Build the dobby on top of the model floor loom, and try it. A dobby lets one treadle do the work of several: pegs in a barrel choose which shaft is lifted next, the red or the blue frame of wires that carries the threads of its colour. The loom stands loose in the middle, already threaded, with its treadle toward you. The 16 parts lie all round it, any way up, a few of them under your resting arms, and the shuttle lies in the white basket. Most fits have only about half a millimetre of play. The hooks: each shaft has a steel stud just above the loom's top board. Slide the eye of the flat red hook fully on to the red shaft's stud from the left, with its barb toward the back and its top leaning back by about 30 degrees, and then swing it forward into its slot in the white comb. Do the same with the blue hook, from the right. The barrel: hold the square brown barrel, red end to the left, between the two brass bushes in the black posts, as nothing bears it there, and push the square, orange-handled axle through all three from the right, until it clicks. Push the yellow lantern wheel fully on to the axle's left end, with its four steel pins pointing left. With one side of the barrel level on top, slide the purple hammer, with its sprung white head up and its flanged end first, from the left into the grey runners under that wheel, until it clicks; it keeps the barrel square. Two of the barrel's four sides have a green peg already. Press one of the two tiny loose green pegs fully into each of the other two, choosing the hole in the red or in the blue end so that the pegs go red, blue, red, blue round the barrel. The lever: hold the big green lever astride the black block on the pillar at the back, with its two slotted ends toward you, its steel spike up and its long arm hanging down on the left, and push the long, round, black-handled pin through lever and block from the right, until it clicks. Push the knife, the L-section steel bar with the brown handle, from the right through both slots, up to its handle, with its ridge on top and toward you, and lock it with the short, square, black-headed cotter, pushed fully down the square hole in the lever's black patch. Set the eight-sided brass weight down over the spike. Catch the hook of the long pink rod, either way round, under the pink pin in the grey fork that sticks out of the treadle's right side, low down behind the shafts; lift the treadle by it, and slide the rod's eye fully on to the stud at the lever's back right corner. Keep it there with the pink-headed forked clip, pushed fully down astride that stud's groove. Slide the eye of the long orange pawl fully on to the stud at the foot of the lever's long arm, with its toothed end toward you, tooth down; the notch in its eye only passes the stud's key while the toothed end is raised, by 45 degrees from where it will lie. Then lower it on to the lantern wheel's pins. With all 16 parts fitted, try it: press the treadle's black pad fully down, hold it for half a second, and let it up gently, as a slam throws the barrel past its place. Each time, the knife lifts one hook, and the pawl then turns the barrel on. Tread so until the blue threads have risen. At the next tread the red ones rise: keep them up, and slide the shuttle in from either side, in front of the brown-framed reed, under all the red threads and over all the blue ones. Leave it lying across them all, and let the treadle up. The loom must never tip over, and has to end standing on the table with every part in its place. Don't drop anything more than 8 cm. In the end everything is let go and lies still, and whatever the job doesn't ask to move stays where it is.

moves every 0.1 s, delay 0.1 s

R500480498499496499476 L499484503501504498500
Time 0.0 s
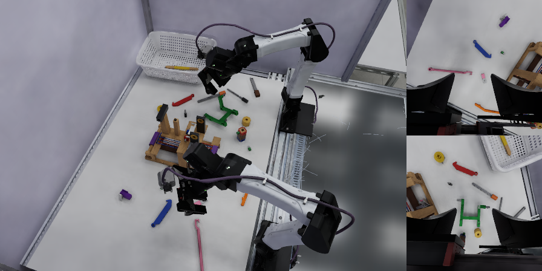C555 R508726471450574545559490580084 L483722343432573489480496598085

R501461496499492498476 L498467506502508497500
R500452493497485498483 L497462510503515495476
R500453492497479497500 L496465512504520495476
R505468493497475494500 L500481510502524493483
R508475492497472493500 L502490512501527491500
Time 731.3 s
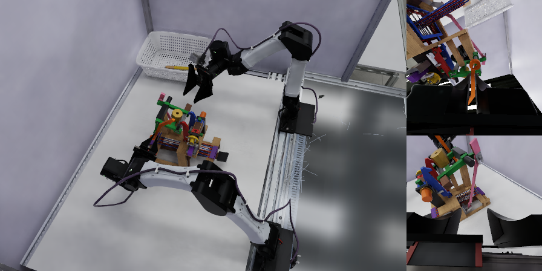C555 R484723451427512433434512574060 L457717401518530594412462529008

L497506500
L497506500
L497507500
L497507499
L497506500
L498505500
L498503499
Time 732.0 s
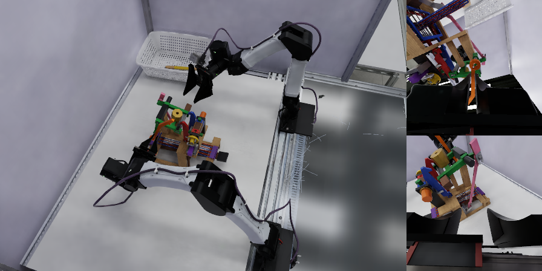C555 R484723451427512433434512574060 L456718401518530594412463529008

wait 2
L499501499
L498502499499498500493
L498502499
L498502499
L500503499
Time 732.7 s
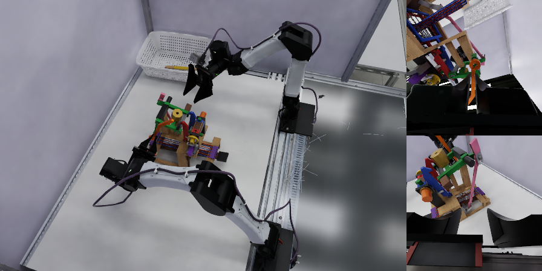C555 R484723451427512433434512574060 L456718401518529594412461529008

L501503498
L501502499
L501499499
L501496499
L501495500
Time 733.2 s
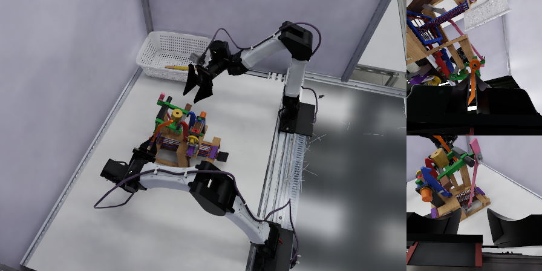C555 R484723451427512433434512574060 L455720401517530594411464528008

L501495500
L501495500
L501495500
L501495500
L501495500
L501495500
L501496500
L501497500
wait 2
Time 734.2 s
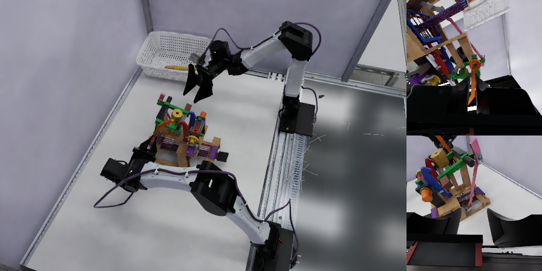C555 R484723451427512433434512574060 L456719401517530594412463528008

L501501501
L502501502
L502501503
L502501503
L502499504
L502499504
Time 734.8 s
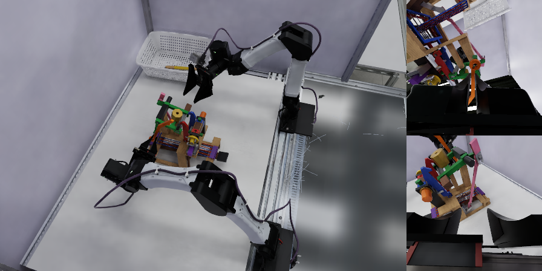C555 R484723451427512433434512574060 L456719401517530594411463528008

L502499504
L503500505
L503500505
L502500504
L502500504
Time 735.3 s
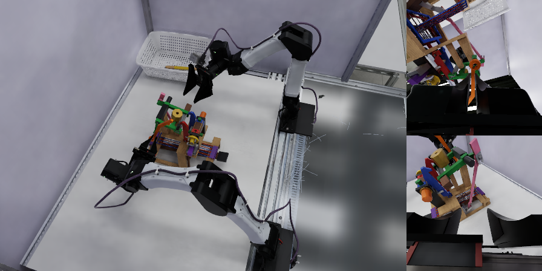C555 R484723451427512433434512574060 L455719401516530594411463527008

L502500505
L503500505
L503500505
L503500504
L502500503
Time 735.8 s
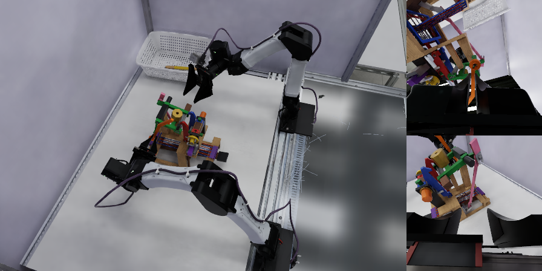C555 R484723451427512433434512574060 L456719401516530594411463527009

L502500503
L502500503
L502500502
L502500502
L502500502
L502500502
L501500502
L501500502
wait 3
L500500499
L499500497
L499500496
L498500495
L498500494
L498500493500499499493
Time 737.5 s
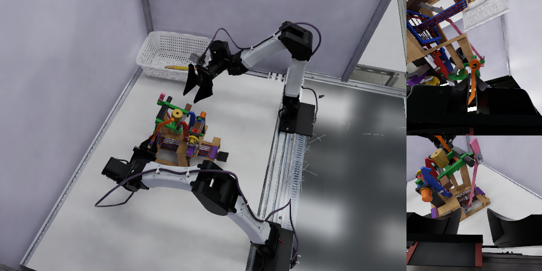C555 R484723451427512433434512574060 L456719401516531594411462527009

L499500494500500499493
L500500495500501498493
L500500495
L500499495
L499500495
L498500495
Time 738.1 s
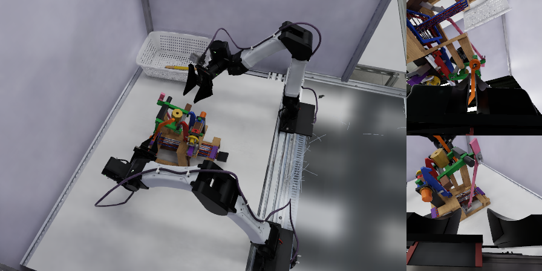C555 R484723451427512433434512574060 L456719401516531594412462528009

L498500495
L498500495
L498500496
L497501496
L498502497
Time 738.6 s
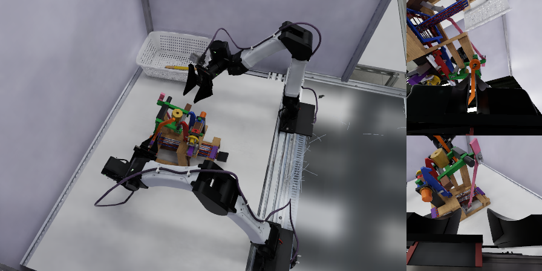C555 R484723451427512433434512574060 L456718401516532593412462528009

L498502498
L499502498
L499502499
L499502499
L499502499
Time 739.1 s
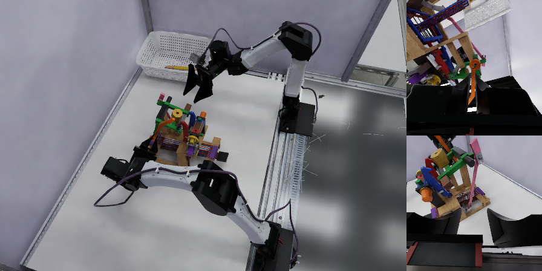C555 R484723451427512433434512574060 L456718401517531593412463529009

L499502500
L499502500
L499502500
L499502500
L499502500
L499502501
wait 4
L499502500
R498479493501504505500
R497459486503507511500
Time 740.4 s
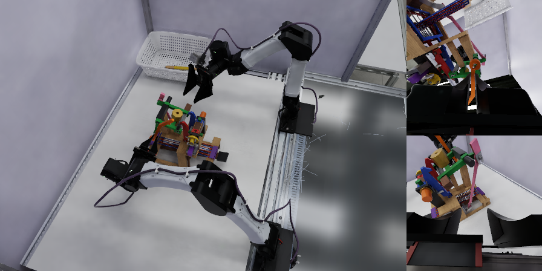C555 R484723451427512433434512574060 L456718401518530594411463529009

R499439482502510517500
R502426477502511521500
R506425480499512521500
R507430483496514520500
R512433484492514519500
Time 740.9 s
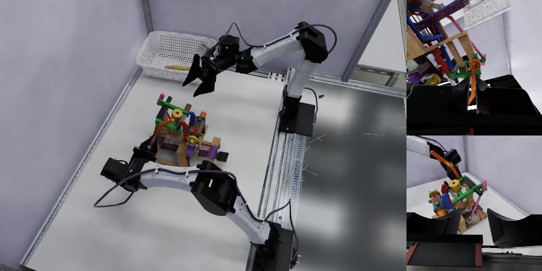C555 R485701443421498439439496579060 L456718401518530594412463529009

R516433484490514519500
R523434484486513519500
R528434485483513519500
R531440487480512518500
R533446490477511516500
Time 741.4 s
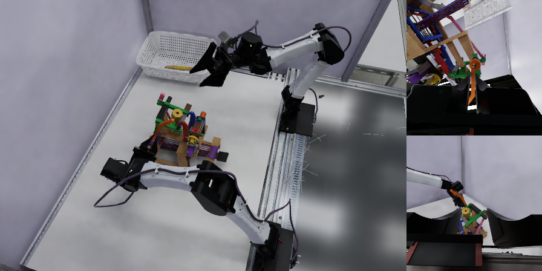C555 R494677433418473449449492586060 L456718401518530594412463529009

R532457492474510513500
R532465492472508511500
R529480489470507507500
R526491486469505503500
R518506484473505499500
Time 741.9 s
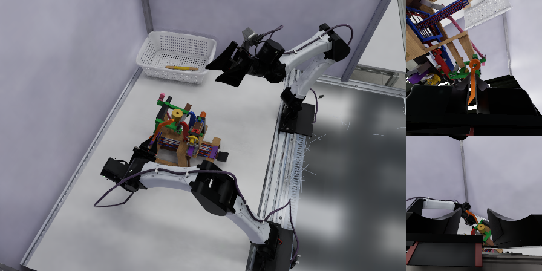C555 R507664423422450463453508588060 L456718401518530594412463529009

R510516483477504496500
R503524483481504493500
R499531481486504492500
R499532480489503492500
R499532478492503492500
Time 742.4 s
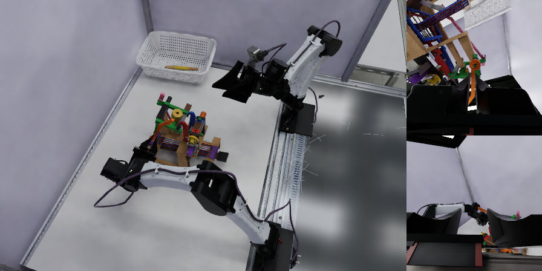C555 R511672412418449475455530584060 L456718401518530594412463529009

R499523487494503495500
R499524486496503495500
R498526484497503495500
R498533475499502493500
R498527480500502495500
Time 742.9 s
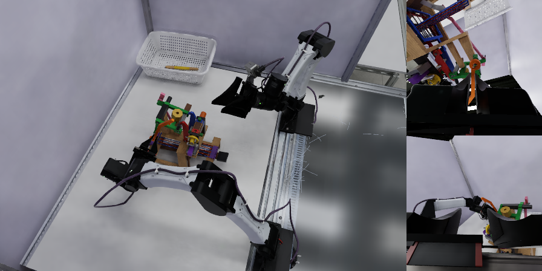C555 R510682404414455478459537584060 L456718401518530594412463529009

R497524482501503496500
R496520482501504497500
R496525475503503496500
R496516479502503498500
R495515480503504498500
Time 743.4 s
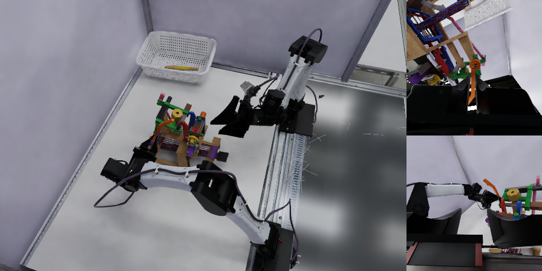C555 R509696394410464476463536586060 L456718401518530594412463529009

R493514479503505499500
R492520473504505498500
R495517479504503499500
R493518480504504499500
R491516480504505500500
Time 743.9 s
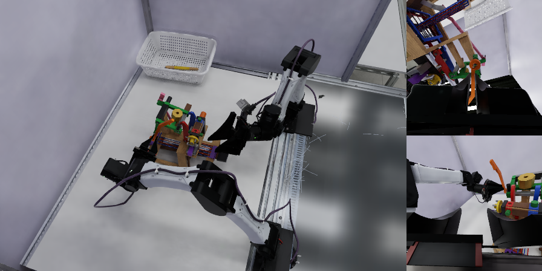C555 R506706386407470477468532589060 L456718401518530594412463529009

R488521472505506499500
R492519478505505499500
R491520480505506499500
R488518480505507500500
R483522474506508500500
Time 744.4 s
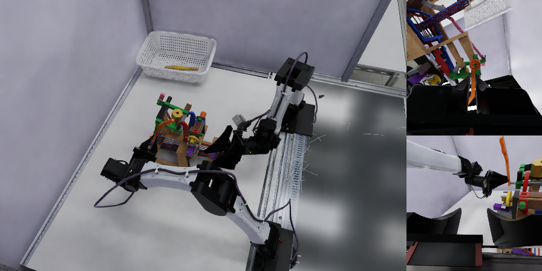C555 R502715378405474480473527593060 L456718401518530594412463529009

R489519480506506500500
R486520482506507499500
R482519483506509500500
R475521478506511500500
R482522484507508499500
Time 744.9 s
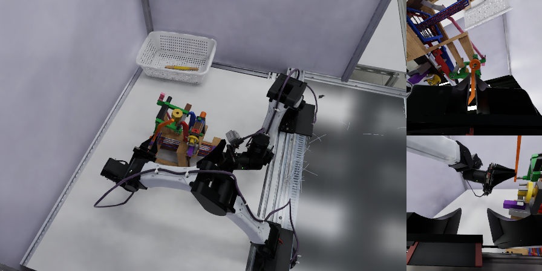C555 R495723369404475487482522596060 L456718401518530594412463529009

R480522488507510499500
R474518488507512499500
R465518484507515499500
R459521490508517498500
R459521497509518496500
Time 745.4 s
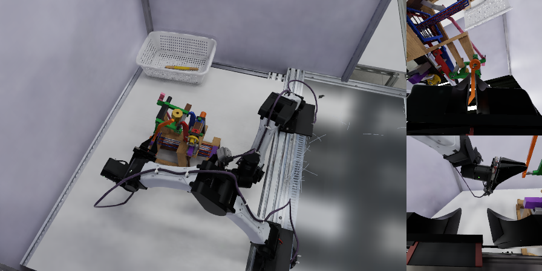C555 R485728361404473498493520598060 L456719401518530594412463529009

R459516503509518496500
R470512506508514496500
R477508507508512496500
R482507507507510495500
R482504506506510496500
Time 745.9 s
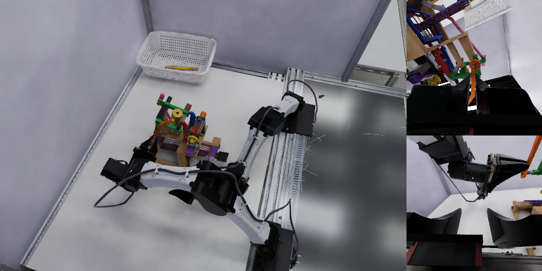C555 R472730362405474515511517598060 L456719401518530594412463529009

R484505505505508496500
R487507504506507496500
R488509505506506496500
R488508505506506496500
R489508505505506496500
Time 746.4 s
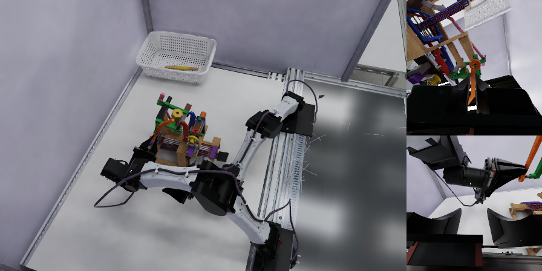C555 R468728363406474522518518597060 L456719401518530594412463529009

R489507504505505496500
R491508503505504496500
R494509501505503496500
R495510501505502497500
R497510500505502497500
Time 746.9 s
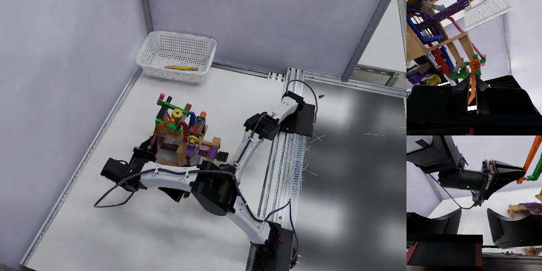C555 R465727365407474527523518596060 L456719401518530594412463529009

R497510499505501497500
R497508499505501497500
R498507499504501497500
R498504500503501498500
R499503501
